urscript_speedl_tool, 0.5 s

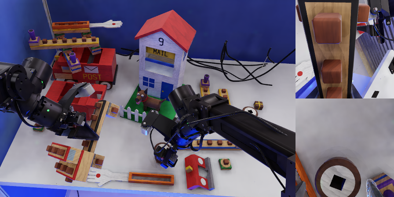R 69 631 394, -34 92 17, 45 0 89, 65. L -122 517 354, 70 71 2, 63 -61 -49, 31. Camera 701, 2 73 68, 100 -3 0

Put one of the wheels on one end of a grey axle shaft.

speedl(in_tool([0.000, -0.001, 0.021, 0.01, 0.01, -0.01]), a=5) # right
rq_move(222) # right
speedl(in_tool([0.000, 0.000, 0.000, 0.00, 0.00, 0.00]), a=5) # left
rq_move(255) # left
